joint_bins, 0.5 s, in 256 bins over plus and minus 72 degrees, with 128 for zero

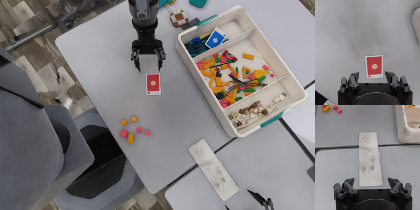R joints -62 25 13 80 6 11 -74, 330 -392 65, 3 51 -86, 100 -5 1, 81. L joints 35 -51 18 -98 -156 -6 -84, 334 96 67, -17 -32 -93, 84 -54 4, 64. Camera 200 -158 722, 13 20 -97, 84 -55 0

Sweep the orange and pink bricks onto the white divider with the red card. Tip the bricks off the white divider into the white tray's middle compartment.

138 128 117 124 127 132 127 228 127 125 129 134 123 127 128 182
